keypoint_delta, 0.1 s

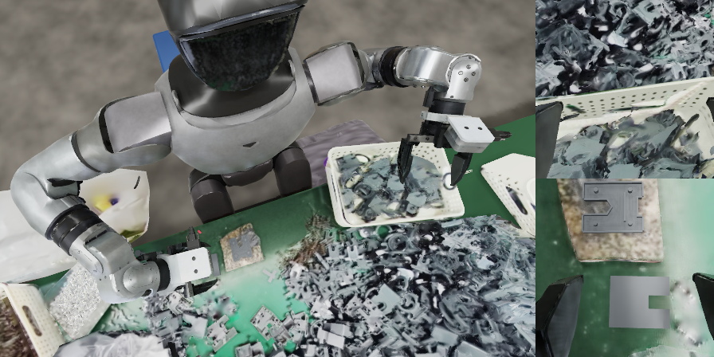R -114 609 -1, 55 82 15, 25 1 -97, 62. L 275 493 139, -7 58 -81, -100 -4 6, 81. Camera 668, 0 96 27, 100 0 0

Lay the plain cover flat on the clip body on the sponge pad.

R493498494500500504501500495 L500500500
